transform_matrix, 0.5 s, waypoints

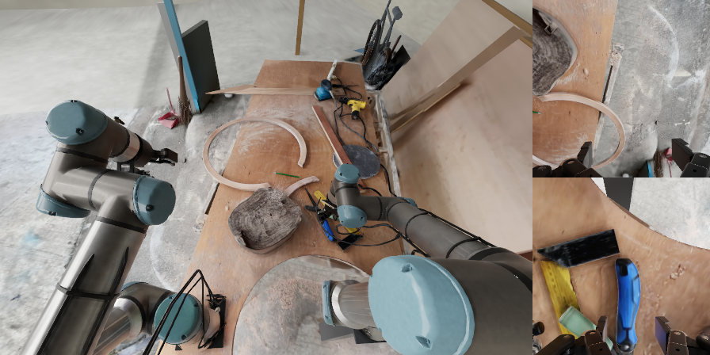R 343 -213 74, 0 0 -100, -23 97 0, 56. L 377 373 432, 50 2 -87, -1 100 1, 88. Camera -93 63 920, 63 -2 -78, -5 -100 -1
right matrix: -0.974 -0.229 0.002 0.343 -0.229 0.974 0.004 -0.213 -0.002 0.003 -1.000 0.074; gripper: 0.056
left matrix: -0.867 -0.011 0.498 0.377 -0.004 1.000 0.016 0.373 -0.498 0.011 -0.867 0.432; gripper: 0.088

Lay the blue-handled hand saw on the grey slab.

right matrix: -0.971 -0.238 0.000 0.337 -0.238 0.971 0.002 -0.215 0.000 0.002 -1.000 0.020
